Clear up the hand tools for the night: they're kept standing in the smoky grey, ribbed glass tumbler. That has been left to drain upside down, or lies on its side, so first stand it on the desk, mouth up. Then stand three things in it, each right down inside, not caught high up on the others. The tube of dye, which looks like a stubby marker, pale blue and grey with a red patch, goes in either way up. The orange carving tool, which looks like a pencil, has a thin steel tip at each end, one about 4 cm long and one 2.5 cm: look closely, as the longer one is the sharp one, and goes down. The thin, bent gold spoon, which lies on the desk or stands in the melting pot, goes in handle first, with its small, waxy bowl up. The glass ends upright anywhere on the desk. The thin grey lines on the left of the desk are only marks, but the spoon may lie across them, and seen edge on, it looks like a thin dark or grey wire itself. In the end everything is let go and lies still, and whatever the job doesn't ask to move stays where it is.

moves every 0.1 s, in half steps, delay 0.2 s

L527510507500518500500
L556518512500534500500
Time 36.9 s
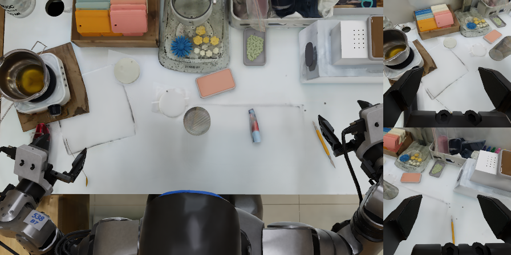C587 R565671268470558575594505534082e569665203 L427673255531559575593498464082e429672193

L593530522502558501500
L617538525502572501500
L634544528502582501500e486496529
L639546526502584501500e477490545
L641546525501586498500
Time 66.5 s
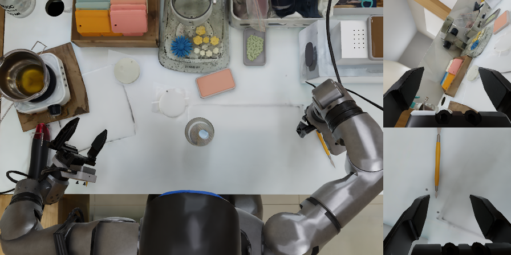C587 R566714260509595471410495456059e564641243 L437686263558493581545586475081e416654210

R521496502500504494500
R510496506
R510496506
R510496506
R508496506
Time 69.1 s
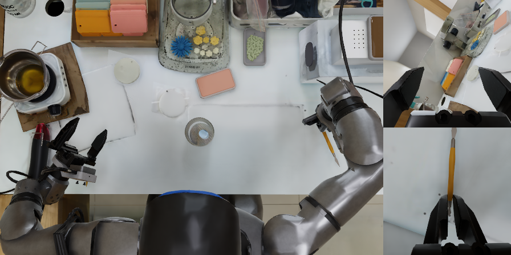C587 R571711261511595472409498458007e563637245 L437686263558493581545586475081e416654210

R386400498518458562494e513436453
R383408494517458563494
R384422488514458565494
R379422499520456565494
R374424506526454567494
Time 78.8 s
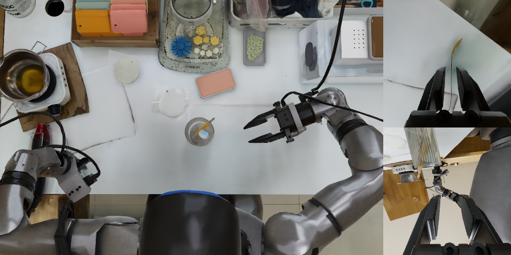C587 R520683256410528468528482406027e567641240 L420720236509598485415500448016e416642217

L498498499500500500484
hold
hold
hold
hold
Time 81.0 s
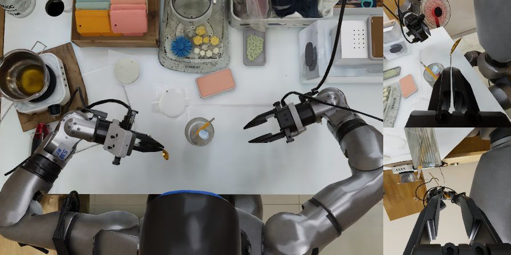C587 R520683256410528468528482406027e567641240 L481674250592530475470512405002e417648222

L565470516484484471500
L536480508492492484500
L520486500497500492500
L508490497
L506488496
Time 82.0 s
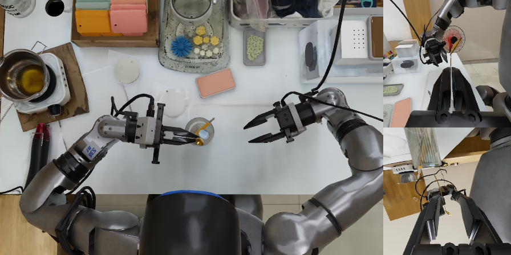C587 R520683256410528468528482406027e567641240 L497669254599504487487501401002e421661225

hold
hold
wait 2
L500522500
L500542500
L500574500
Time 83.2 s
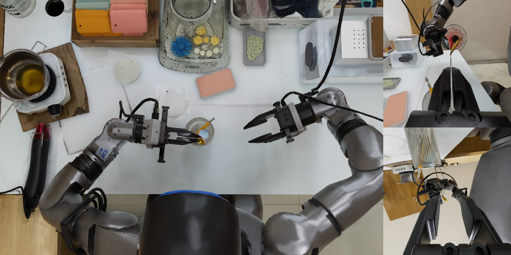C587 R520683256410528468528482406027e567641240 L498683255599501488488501401002e426670223

L497536492e515518491
L496520494
L495508496
L498506495
L500504494
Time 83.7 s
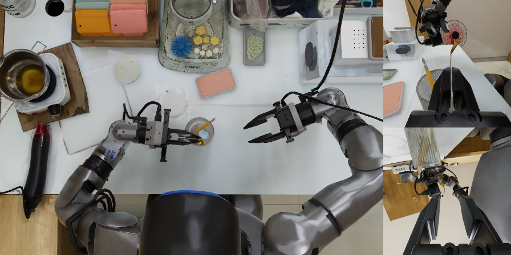C587 R520683256410528468528482406027e567641240 L497692255599502488488501401002e431676222

L500504494
L500504494
L500502496
hold
hold
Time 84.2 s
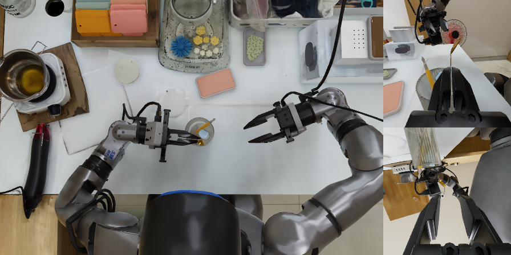C587 R520683256410528468528482406027e567641240 L497693254599503488488502401002e431676222

hold
hold
L500500500501500498527
L501500498501500498527
L500500500500500500519
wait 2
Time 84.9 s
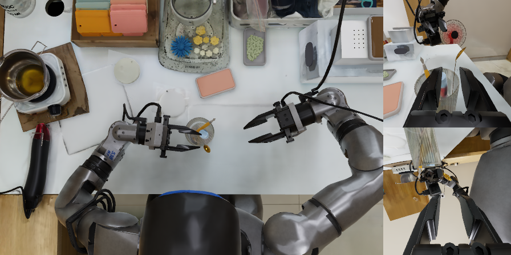C587 R520683256410528468528482406027e567641240 L497692254599502487487502401026e431676222

hold
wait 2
L497498501
L483488504
L469478507
L446462510
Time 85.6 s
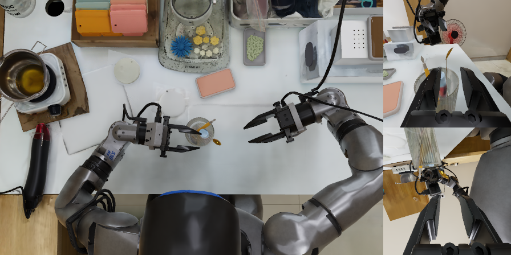C587 R520683256410528468528482406027e567641240 L497693254599503487487502401028e431676222

L431454510
L419458512500498496540
L418462513502498494540
L433476515502496496539
L446484514502496496520
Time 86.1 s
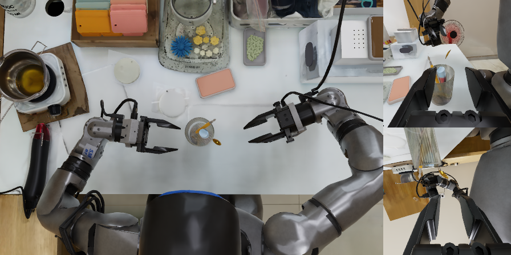C587 R520683256410528468528482406027e567641240 L484686255599504486486501401052e424669221

L468492510501496498508
L482496507
L491498505
L494498504
L494498504
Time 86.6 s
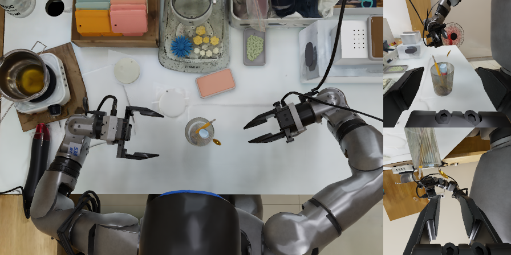C587 R520683256410528468528482406027e567641240 L476684257599502487487501401081e423667221

L494498504
L496498505
L497500503
hold
hold
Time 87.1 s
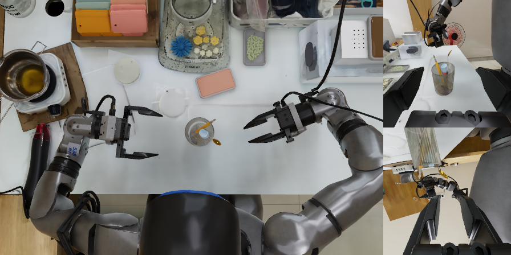C587 R520683256410528468528482406027e567641240 L475684257599502488488502401081e423666220

hold
hold
hold
hold
hold
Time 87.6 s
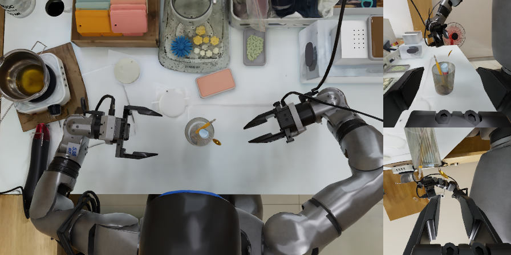C587 R520683256410528468528482406027e567641240 L475684257599502488488502401081e423666220

hold
hold
hold
hold
hold
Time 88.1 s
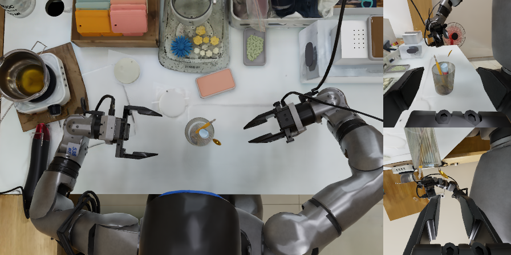C587 R520683256410528468528482406027e567641240 L475684257599502488488502401081e423666220

hold
hold
hold
hold
hold
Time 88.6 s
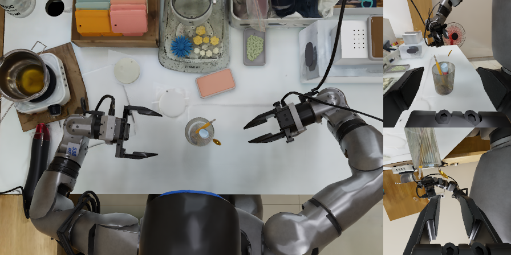C587 R520683256410528468528482406027e567641240 L475684257599502488488502401081e423666220

done
